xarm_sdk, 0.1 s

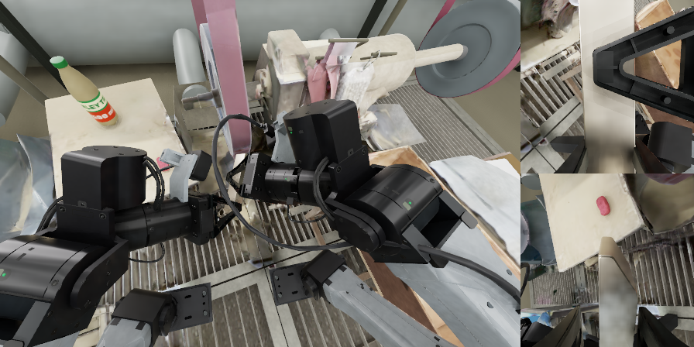R 204 -22 237, 45 59 -66, -3 -74 -68, 37. L 160 3 218, 22 -80 -55, -44 -59 68, 27. Camera 54 -2 564, 42 -16 -89, -18 -98 9
right.set_servo_cartesian([204.1, -22.1, 237.1, -134.5, -18.4, -20.1])
right.set_gripper_position(319)
left.set_servo_cartesian([159.7, 3.0, 217.5, 129.2, -28.6, -6.0])
left.set_gripper_position(232)

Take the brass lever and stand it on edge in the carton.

right.set_servo_cartesian([206.6, -22.5, 234.5, -135.1, -17.5, -20.8])
right.set_gripper_position(312)
left.set_servo_cartesian([159.8, 3.1, 217.4, 129.2, -28.6, -6.0])
left.set_gripper_position(0)
